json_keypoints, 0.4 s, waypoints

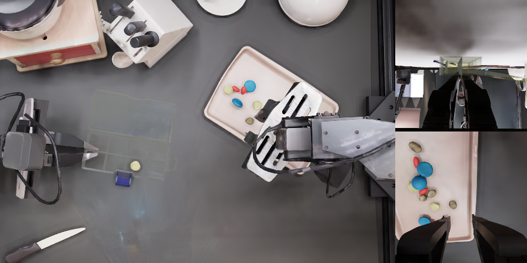R 31 -158 57, 5 6 -100, -83 55 -1, 26. L -4 115 36, -9 -90 -44, 100 -10 0, 1. Camera -2 19 702, 4 -12 -99, -1 -99 12
{"right": {"points": [24.7, -164.9, 176.5, 50.7, -170.6, 57.1, 11.9, -145.0, 56.5]}, "left": {"points": [6.5, 221.9, 88.4, 6.0, 113.5, 36.0, -14.6, 115.5, 36.0]}}

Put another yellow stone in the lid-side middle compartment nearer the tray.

{"right": {"points": [37.7, -178.1, 165.7, 57.7, -190.8, 45.7, 17.0, -167.1, 45.7]}, "left": {"points": [7.9, 228.2, 83.1, 7.0, 121.7, 27.1, -12.9, 123.6, 27.3]}}
